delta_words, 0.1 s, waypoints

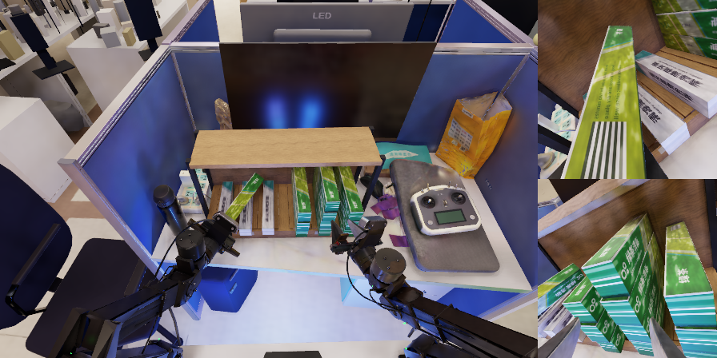R 183 651 405, -33 8 94, 88 39 28, 58. L -152 697 446, 32 27 91, 79 46 -41, 33. Camera 849, -2 75 66, 100 3 0

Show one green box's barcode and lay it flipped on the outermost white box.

R left 7 up 6 away 11 tipaway 2 cw 9 tipright 11 close 1 L left 14 down 11 away 14 tipnear 5 ccw 10 tipright 10 close 33
